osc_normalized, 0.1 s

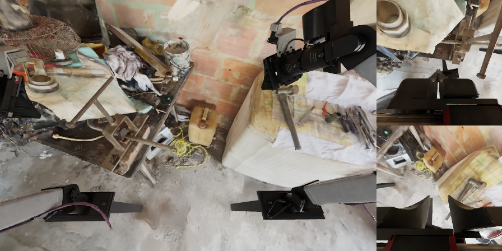R 364 -297 223, 61 19 -77, 43 -90 12, 51. L 206 414 260, 49 -8 -86, -23 -97 -4, 0. Camera -24 -1 567, 52 -1 -85, -1 -100 0

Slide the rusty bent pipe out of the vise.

[0.004, 0.168, -0.037, -0.012, -0.043, 0.100, -0.16, 0.017, -0.038, 0.015, 0.027, -0.038, -0.082, 1.00]
